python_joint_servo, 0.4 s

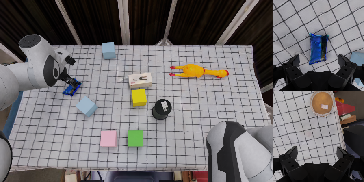R joints -51 -42 32 -174 30 136 13, 263 -383 174, 5 -2 -100, -96 27 -5, 85. L joints 4 23 4 -122 -3 145 -6, 572 324 85, 0 0 -100, -50 -87 0, 85. Camera 223 -22 838, 37 -1 -93, 0 -100 1
right.servo_j([-0.891, -0.728, 0.559, -3.032, 0.529, 2.366, 0.231])
right.gripper.move(0.085)
left.servo_j([0.063, 0.408, 0.064, -2.126, -0.045, 2.535, -0.107])
left.gripper.move(0.085)

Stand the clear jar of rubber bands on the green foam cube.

right.servo_j([-0.836, -0.317, 0.226, -2.985, 0.193, 2.674, 0.459])
